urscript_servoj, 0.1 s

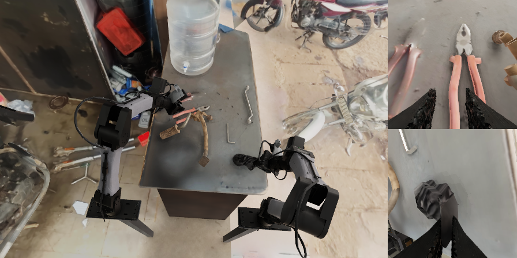R joints -19 72 35 -46 -35 5, 219 -284 52, 29 51 -81, -29 -76 -58, 10. L joints -16 127 93 -19 30 33, 503 77 63, 36 -63 -69, -87 -50 -1, 36. Camera -162 -9 922, 53 1 -85, 6 -100 2
servoj([-0.3381, 1.2613, 0.6167, -0.8009, -0.6129, 0.0803]) # right
rq_move(228) # right
servoj([-0.2785, 2.2090, 1.6221, -0.3241, 0.5195, 0.5834]) # left
rq_move(157) # left

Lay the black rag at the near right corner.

servoj([-0.4151, 1.3091, 0.5722, -0.8708, -0.6680, -0.0583]) # right
rq_move(255) # right
servoj([-0.2779, 2.2137, 1.6131, -0.3157, 0.5130, 0.5876]) # left
rq_move(159) # left
